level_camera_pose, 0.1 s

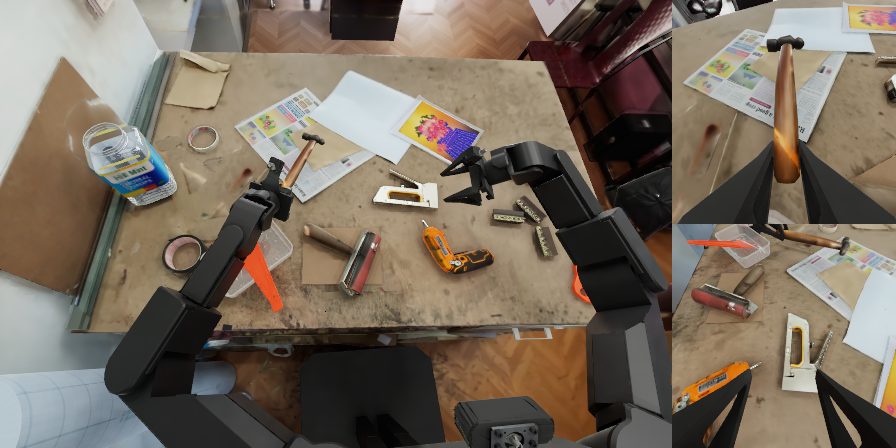R 292 634 375, -74 67 2, 3 0 100, 69. L -105 676 381, 28 64 72, 93 2 -38, 25. Base. Camera 765, 3 92 39, 100 -4 0
R573658344426567502503500600069 L474669345528564572593502462025 B500500500

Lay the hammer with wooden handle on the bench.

R571657343426568501502501600064 L480669343538564567586502450001
